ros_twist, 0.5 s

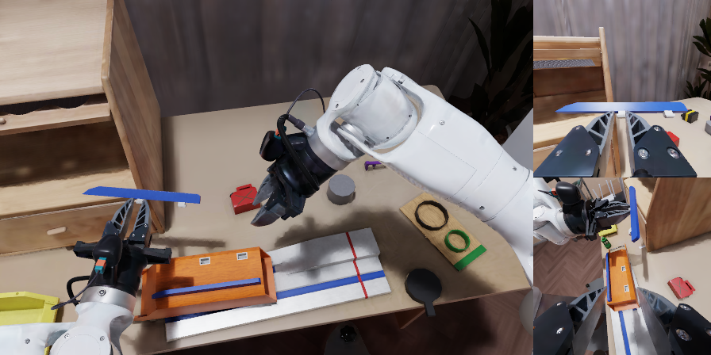R 402 -47 232, -14 66 -74, 94 -15 -32, 45. L 443 159 221, 98 -20 -7, -21 -98 -6, 13. Camera 88 -12 817, 54 -8 -84, -14 -99 0

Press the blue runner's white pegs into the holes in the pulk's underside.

right_twist: {linear: {x: 0.041, y: -0.010, z: 0.041}, angular: {x: 0.10, y: 0.16, z: -0.09}}
right_gripper: {position: 0.045}
left_twist: {linear: {x: -0.004, y: -0.120, z: 0.016}, angular: {x: -0.01, y: -0.45, z: -0.17}}
left_gripper: {position: 0.000}
